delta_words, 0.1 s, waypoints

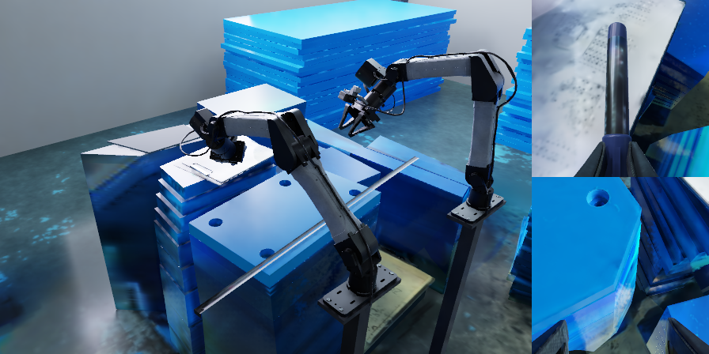R 257 564 1297, -67 68 -28, -36 2 93, 59. L -96 646 1258, 23 66 72, 96 -4 -27, 14. Camera 1401, 0 49 87, 100 0 0

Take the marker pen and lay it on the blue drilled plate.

R left 17 up 1 near 7 ccw 4 open 1 L right 48 up 26 near 29 tipaway 2 cw 8 close 5
